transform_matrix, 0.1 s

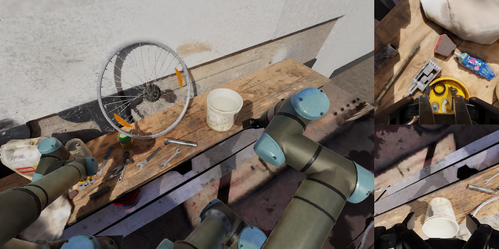R 370 -357 420, 48 -1 -88, -1 100 -2, 87. L 355 482 34, 0 0 -100, 26 97 0, 33. Camera -71 -55 980, 63 -3 -77, -4 -100 1
right matrix: -0.877 -0.014 0.481 0.370 -0.020 1.000 -0.007 -0.357 -0.481 -0.016 -0.877 0.420; gripper: 0.087
left matrix: -0.965 0.261 -0.004 0.355 0.261 0.965 -0.001 0.482 0.004 -0.002 -1.000 0.034; gripper: 0.033

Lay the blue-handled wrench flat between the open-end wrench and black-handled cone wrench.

left matrix: -0.965 0.261 -0.001 0.363 0.261 0.965 0.000 0.477 0.001 -0.001 -1.000 0.084; gripper: 0.039
